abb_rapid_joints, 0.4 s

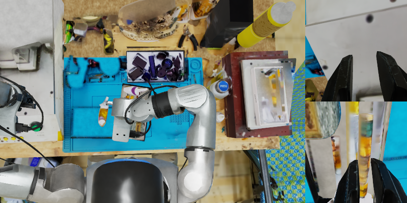R joints -86 -22 95 -17 -10 21 69, 180 19 28, 0 0 -100, 14 99 0, 12. L joints -137 89 -127 7 60 -91 -6, 205 279 153, -1 1 -100, 15 99 0, 22. Camera 146 -1 901, 7 -8 -99, -1 -100 8
T_ROB_R: MoveAbsJ [-85.6,-21.9,94.9,-16.7,-9.8,20.8,68.7], vmax, fine, tool0;
T_ROB_R: g_MoveTo 12.2;
T_ROB_L: MoveAbsJ [-137.2,89.4,-126.7,7.0,60.3,-91.4,-6.4], vmax, fine, tool0;
T_ROB_L: g_MoveTo 22.1;

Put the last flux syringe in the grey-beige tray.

T_ROB_R: MoveAbsJ [-85.5,-21.9,94.9,-16.6,-9.8,20.7,68.7], vmax, fine, tool0;
T_ROB_R: g_MoveTo 24.9;
T_ROB_L: g_MoveTo 22.7;
